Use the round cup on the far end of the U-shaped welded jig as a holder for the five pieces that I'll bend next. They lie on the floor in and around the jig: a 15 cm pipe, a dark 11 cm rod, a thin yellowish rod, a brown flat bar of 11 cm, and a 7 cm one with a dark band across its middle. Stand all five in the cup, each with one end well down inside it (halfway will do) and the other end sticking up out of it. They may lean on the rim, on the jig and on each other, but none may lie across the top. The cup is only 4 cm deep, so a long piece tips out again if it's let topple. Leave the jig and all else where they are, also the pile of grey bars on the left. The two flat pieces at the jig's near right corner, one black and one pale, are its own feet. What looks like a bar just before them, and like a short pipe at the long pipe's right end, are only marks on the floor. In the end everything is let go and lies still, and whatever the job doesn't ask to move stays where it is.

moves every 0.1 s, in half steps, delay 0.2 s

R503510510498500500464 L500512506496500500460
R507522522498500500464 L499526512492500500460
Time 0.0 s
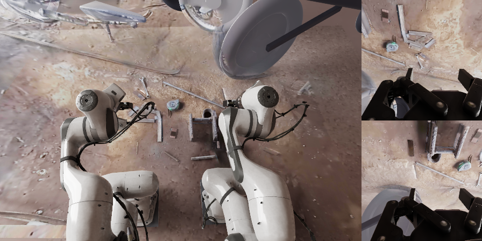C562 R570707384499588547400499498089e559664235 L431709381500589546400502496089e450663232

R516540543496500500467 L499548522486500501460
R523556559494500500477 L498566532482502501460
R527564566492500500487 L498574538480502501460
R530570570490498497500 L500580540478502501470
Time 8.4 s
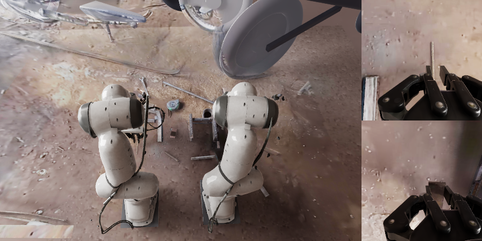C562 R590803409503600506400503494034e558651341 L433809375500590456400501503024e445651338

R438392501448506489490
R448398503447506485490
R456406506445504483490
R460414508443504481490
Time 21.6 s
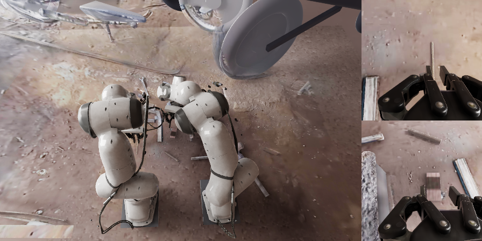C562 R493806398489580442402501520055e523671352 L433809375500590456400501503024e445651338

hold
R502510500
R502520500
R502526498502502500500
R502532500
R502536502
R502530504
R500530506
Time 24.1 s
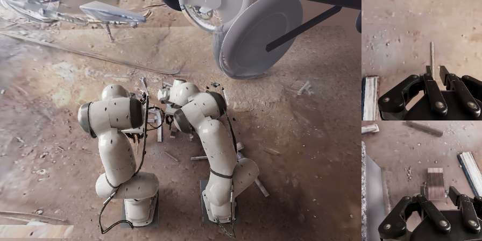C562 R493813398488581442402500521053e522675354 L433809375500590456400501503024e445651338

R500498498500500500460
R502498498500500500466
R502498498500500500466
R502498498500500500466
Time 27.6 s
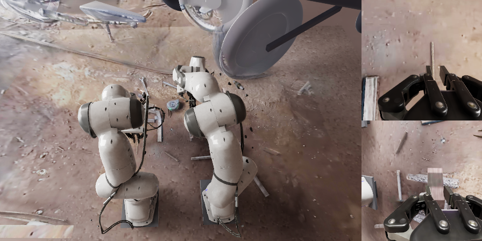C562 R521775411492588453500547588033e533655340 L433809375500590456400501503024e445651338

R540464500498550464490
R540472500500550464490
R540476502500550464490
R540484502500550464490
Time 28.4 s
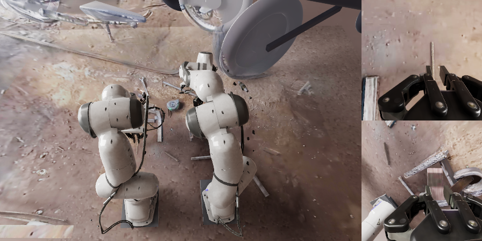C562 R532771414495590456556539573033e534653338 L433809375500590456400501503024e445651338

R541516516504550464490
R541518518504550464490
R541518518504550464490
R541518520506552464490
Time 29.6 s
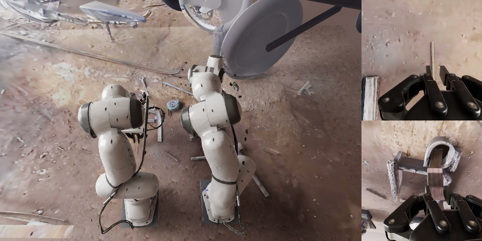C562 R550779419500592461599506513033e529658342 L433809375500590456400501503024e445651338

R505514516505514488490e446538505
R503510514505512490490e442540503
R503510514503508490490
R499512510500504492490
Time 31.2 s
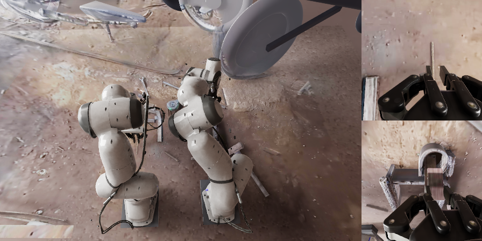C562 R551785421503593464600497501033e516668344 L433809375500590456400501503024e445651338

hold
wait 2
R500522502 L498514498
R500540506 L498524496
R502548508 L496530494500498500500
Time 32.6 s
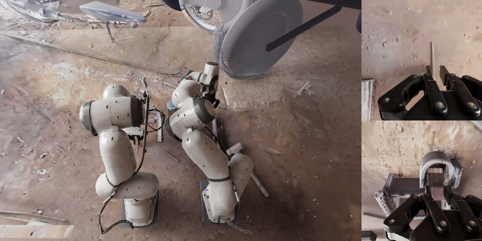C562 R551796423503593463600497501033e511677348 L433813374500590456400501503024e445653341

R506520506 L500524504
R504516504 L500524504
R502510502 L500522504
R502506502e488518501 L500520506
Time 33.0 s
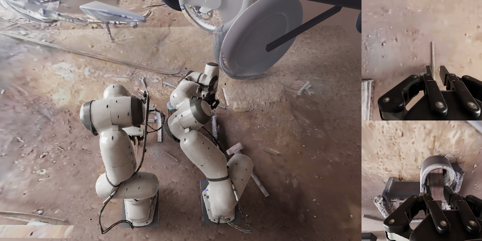C562 R551798424502593464600498501033e509681349 L433813373499590456400501503024e445654341

Re490514501 L500518506
L500516506
R504502500 L500514506
L500510506
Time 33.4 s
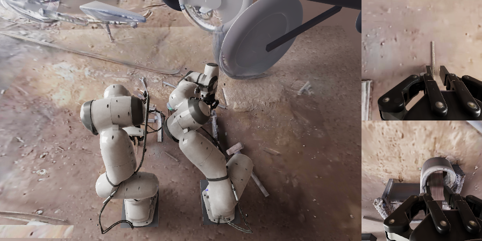C562 R550799424502593464600498501033e508683349 L433814373499590456400501503024e445654342

L502506506
L502502504
L504502502
L504502500
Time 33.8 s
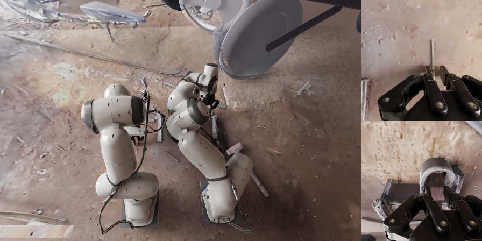C562 R551799424503593463600497501033e508684349 L432816374499590456400501502024e445655343

L504502500
L504502500
L504502500
L504502500
L504502500
L504502500
L504502500
R500500498500500500514 L506502498498502500476
R500500498500500500512 L508502498498502500476
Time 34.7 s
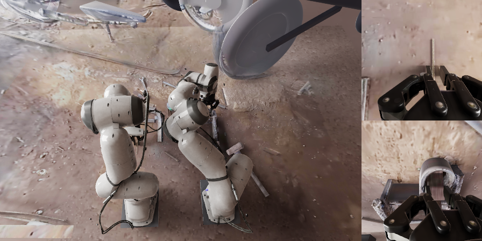C562 R551799425503593464600497501033e508684349 L432816374500590456400501502024e445655343

R500486502500500500512 L508502498498502500480
R502474508500500500506 L502502496498500500491
R513450513e498494496 L504490498498502498500
R525430517502500500500e504488496 L510478499498506498500
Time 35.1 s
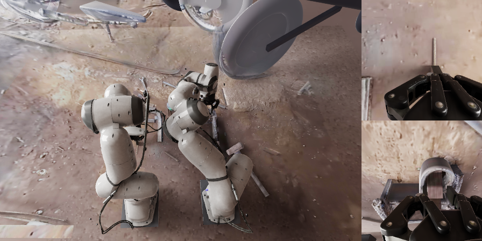C562 R551799425503593464600497501046e508683349 L433816375500590456400501502003e445655343

R527436515 L510474499498506496500
R541442514504498500500 L524464503498516492498
R554446509 L534454506499524488498
R564444505504498500500 L544446510499530484498
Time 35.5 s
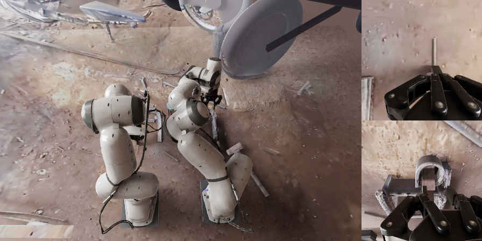C562 R554789427503594465600497501046e508682349 L434816375500590456400502503003e445655343

R574440504504500500500 L548444511499534482498
R578438500504500502500 L550444511499536482498
R580438498504500504500 L550446509499536480498
R556454495 L534456502499528486498
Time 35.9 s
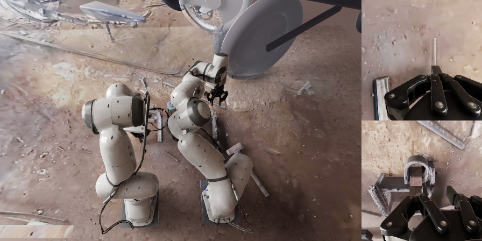C562 R564781430504595468600496501046e510681349 L441812378500590456402508516003e446654341

R554454495504500504500 L534458502497528486498
R558452495 L536456504497530484498
R568446498504500502500 L544454508497534482498
R552458495 L534460504499526486498
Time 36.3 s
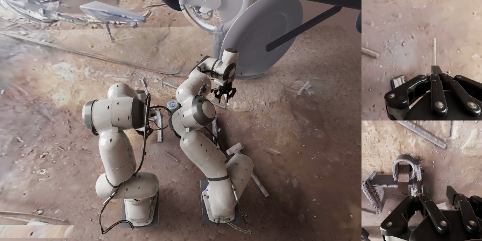C562 R574774431504596471600497501046e513678350 L447808380500590456406515530003e448652339

R556456497504500504500 L534458504499528486498
R562454499504498504500 L538458504499530484498
R572446502504498504500 L544454506497534482498
R556458503 L534458502499526486498
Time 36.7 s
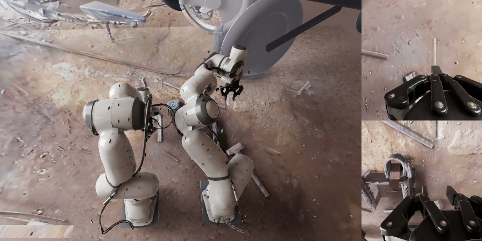C562 R582768431503596474600497501046e517675351 L453806382501590456412521542003e448652339

R560456503504500504500 L534458504499528486498
R564454505504500502500 L536458504499532486498
R574448506504498502500 L542456506497536484498
R558458503 L532462502497528488498
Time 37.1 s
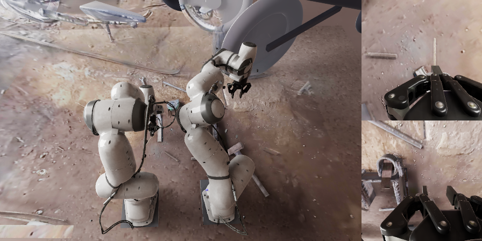C562 R592762432503597477600497500046e521673352 L459803385501590456420527553003e449651338

R562458503504498504500 L534460504499528486498
R568456506504500502500 L536460504499530486498
R578450506506500502500 L544458504499534484498
R560460503e558468501 L532462502499526488498
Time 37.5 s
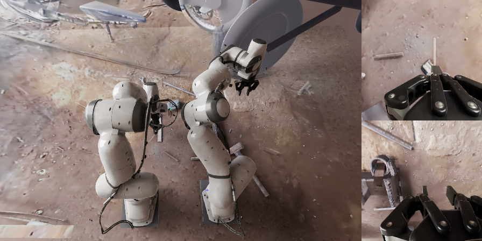C562 R602756433503598480600498501046e526671354 L465800387502590456430532563003e450651337

R562460503504498504500e562468499 L534462502497528488498
R566460505504498504500 L536460502497532486498
R576458510506498504500 L542458506497536484498
R558468509504498504500 L532464502499528488498
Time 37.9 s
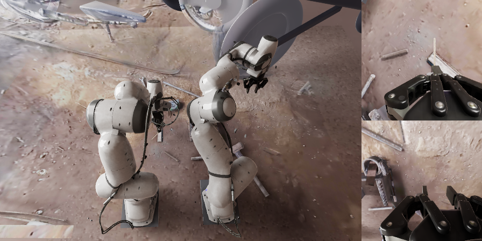C562 R612750433503598483600497500046e532670355 L471797389502590456441537572003e451651337

R562468509504498504500 L534464504499528488498
R565468511506498504500 L536464504499530486498
R577464512506498504500 L542462506497534484498
R560472509504498504500 L532468502497528488498
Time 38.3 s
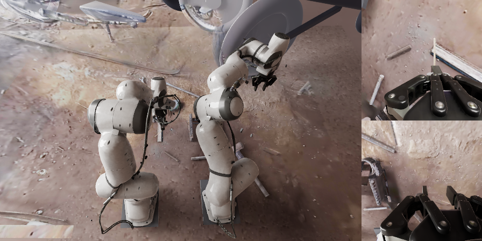C562 R623746434502599486600498500046e539669357 L477794391502590456453540579003e452651337

R563470511506498504500 L532468504497528488498
R567470514508498504500 L536468506497532486498
R577468516508498504500 L542468508497534484498
R559474515508500504500 L532474506499528488498
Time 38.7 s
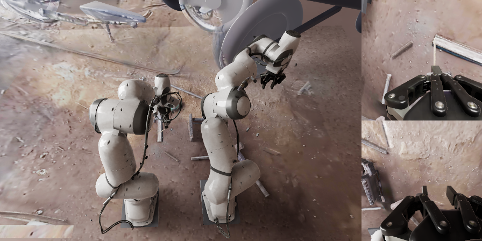C562 R633742435502599488600498501046e546669359 L482790393503590456467543584003e453651337

R563474515508500504500e574492498 L534474506499528488498
R567474520510500505500e578496498 L538474506497530488498
R579472520510498505500 L544470508497534486498
R561474515508498504500 L534476506497528490498
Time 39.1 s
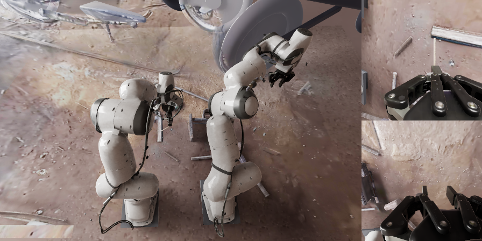C562 R644739436502600491600498500046e555669360 L488787395503590456481543588003e454651337

R567474516508500504500 L538474508497530488498
R571474518510500505500 L542472508497536484498
R569476522510500505500 L542472510497536484498
R565482517508500504500 L551468513497540482498
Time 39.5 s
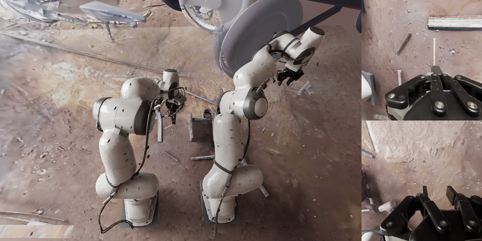C562 R655735437502600495600499501046e564670361 L495784397503590456497544590003e455652338

R559488517506500502500 L559464517497546480498
R539496516 L569460520497552478498
R523500515 L573460524497554476498
R511502515 L573460524497554476498
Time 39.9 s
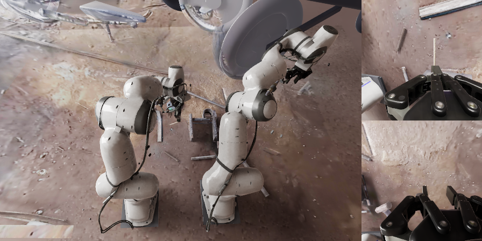C562 R663732438500600499600500500046e572672361 L503780400504590456518543589003e456653340

R505502512 L571462526499556476498
R505502510 L569464528499556476498
R508502508 L567464528499556478498
R508502504 L565466529499556478498
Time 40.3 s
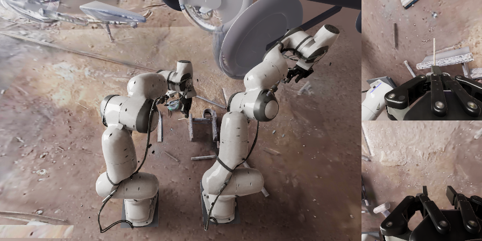C562 R664732439500600499600500501046e575673361 L516775403506589455546537581003e458656343

R506500502 L564468531501558480498
L562480533503558480498
L562490533503558480498
L562510533503558480498
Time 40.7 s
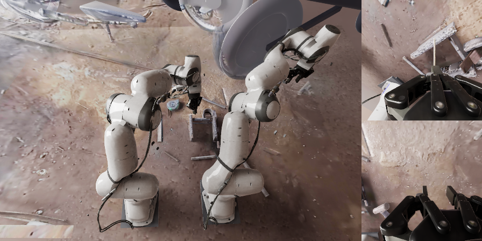C562 R666732439500600499600500501046e576674361 L528769407508589454570528566003e461660347

L562524535503558480498
L564538535503558480498
L562544535503556482498
L545536528503544488498
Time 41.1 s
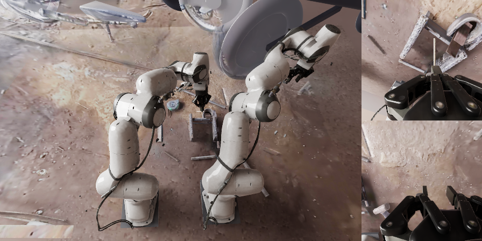C562 R665732440499600500600501501046e576674361 L539769411508589454588515546003e464667353

L535534526502538492498
L527532523504534494498
L523528521504530494498
L519526519504528496498
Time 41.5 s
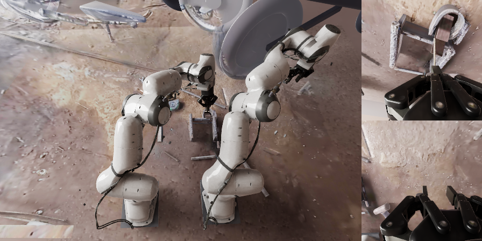C562 R665732440499600500600501500046e576674361 L548775414509588453596505528003e469676359

L513520515504524500498
L507518512504520502498
L501518510504518504498
L500518508504516504498
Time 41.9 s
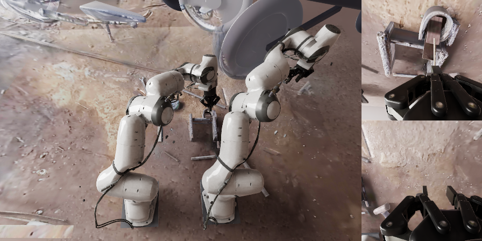C562 R665732440499600500600501500046e576674361 L552779416509588453598500520003e471682361

L498518508504514504498
L496518506506514504498
L496516506506514506498
L494510506506512506498
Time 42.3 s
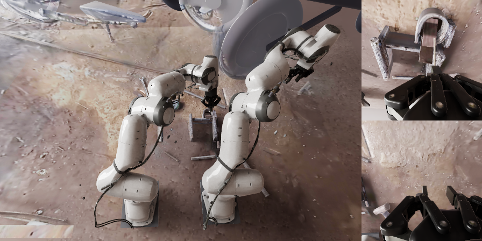C562 R665732440499600500600501500046e576674361 L554782417509587452599498515003e473686362

L494506506506510506498
L492504506506510508498
L490502505506510508498
L490502503506510508498
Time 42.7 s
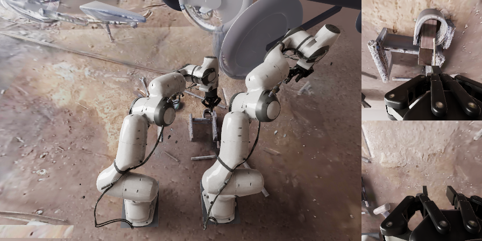C562 R665732440499600500600501501046e576674361 L554783417509587452599497514003e473687363

L490502501506510508498
L492502502504508506498
L494500502502504504498
L494502504
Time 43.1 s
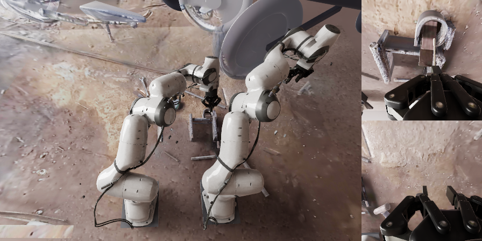C562 R665732440499600500600501500046e576674361 L554783417507588453599498511003e474687363

L494502504
L496502502
hold
hold
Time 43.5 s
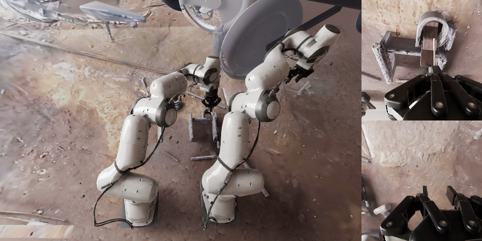C562 R665732440499600499600501500046e576674361 L553783418505589454600500510003e475687362

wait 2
L500522502
L498542506
L500546506
L497548514
L497542518
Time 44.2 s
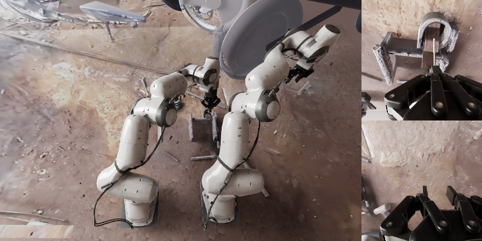C562 R665732439499600499600501500046e576674361 L552786417504588453600501510003e475688363

L495536522
L495528522
L497524520
L501518516
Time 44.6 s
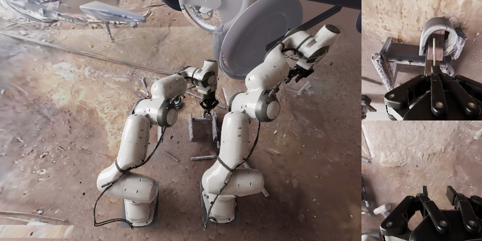C562 R665732439499600499600501500046e576674361 L550792418504588452600501510003e475692364

L501518516
L501520514
L501522514
L503520514
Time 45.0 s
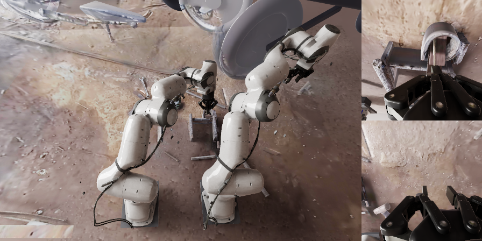C562 R665732439499600499600501500046e576674361 L549794419504588452600501510003e475694365

L503514512
L505510510
L506508508
L506506508
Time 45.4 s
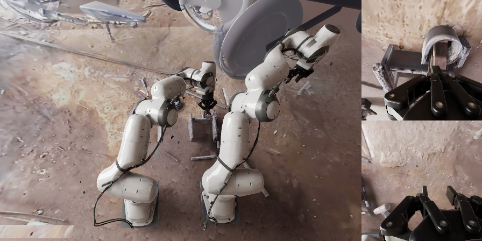C562 R665732439500600499600500500046e576674361 L549796420504588452600501510003e475695365

L506506508
L504506506
L502504504
hold
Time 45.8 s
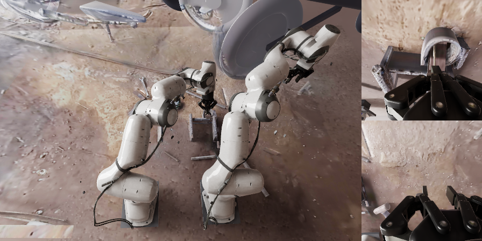C562 R665732439500600499600500500046e576674361 L549796421505588453599500510003e475695365

hold
hold
hold
L500498498500500500530
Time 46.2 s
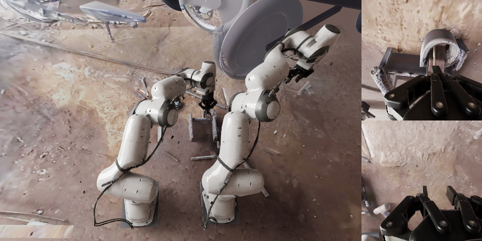C562 R665732439500600499600500500046e576674361 L550797421505588454599500510003e475695365

L500498498500500500530
L500498498500500500525
L500500498500500502515
L500498498500500502506
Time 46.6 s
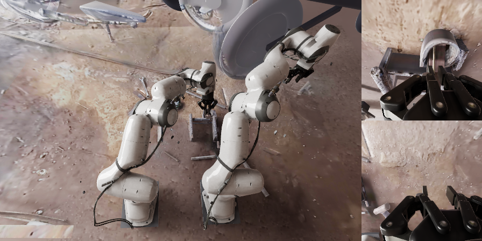C562 R665732439500600499600500500046e576674361 L550797422505588454599500510021e475695365

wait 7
L496486504
L496472508
L484446503506494506500
L474424495509490511500
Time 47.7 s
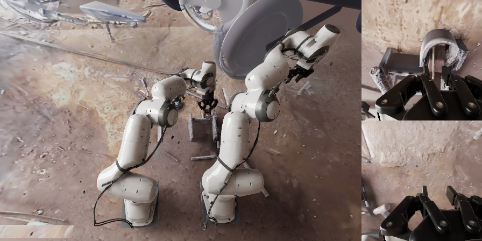C562 R665732439500600499600500500046e576674361 L550797421505589454600500510032e476695365

L456422468515484517500
L439430443519478521500
L435450434519478521500
L424468420521476521500
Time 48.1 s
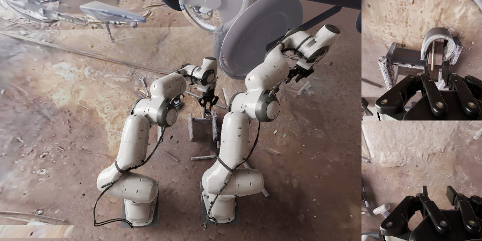C562 R665732439500600499600500500046e576674361 L549788423503591458599503515032e474688363

L417482411523474521500
L420490414523476519500
L419494408523476519500
L417496405525474519500
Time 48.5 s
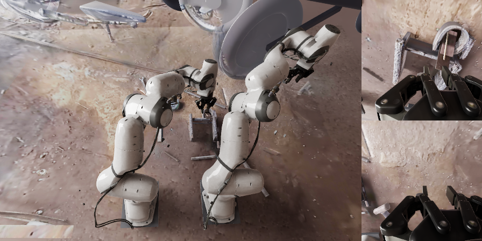C562 R665732439500600499600500500046e576674361 L543783416499594466596510525032e470673356

L421496408525474517500
L421496404527474515500
L419496402527474515500
L419496400527474515500
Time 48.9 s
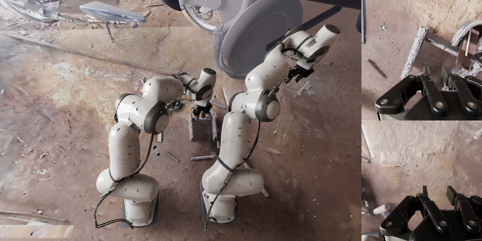C562 R665732439500600499600500500046e576674361 L534783404493597477591515539032e467659344

L436496422521482511500
L440496423522482509500
L440496421524482509500
L437498413526478509500
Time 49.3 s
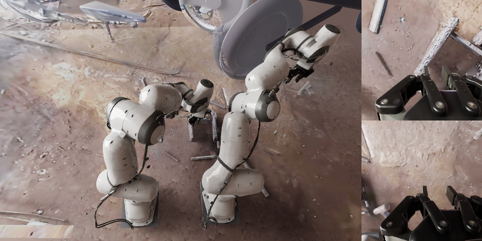C562 R665732439500600499600500500046e576674361 L525783393489598486585517551032e465649332

L446498425522484507500
L446502423522484507500
L444508421524482507500
L441514413526480507500
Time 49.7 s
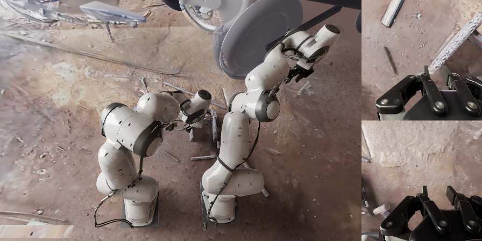C562 R665732439500600499600500500046e576674361 L519783384485599494579515559032e464644321

L452512427520484505500
L452520429520486503500
L454530431520486503500
L450542425522484503500
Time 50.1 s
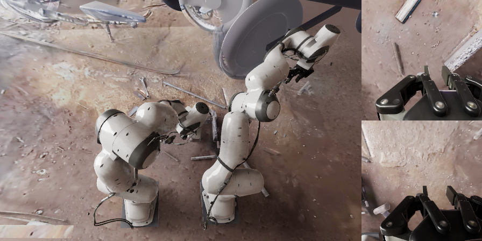C562 R665732439500600499600500500046e576674361 L513786374482598502573512567032e463641312

L461536436516488503500
L464538432516488501500
L466542432516488501500
L462548428518486501500
